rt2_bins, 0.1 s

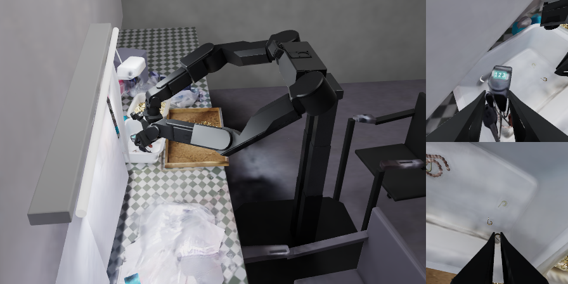R 587 -265 47, 7 1 -100, 27 -96 1, 10. L 643 -115 83, 59 -44 -68, -66 -74 -9, 39. Camera 503 1569 1216, -9 -82 -56, -99 11 0

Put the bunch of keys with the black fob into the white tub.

0 128 128 125 129 128 127 255 128 128 126 128 128 128 255
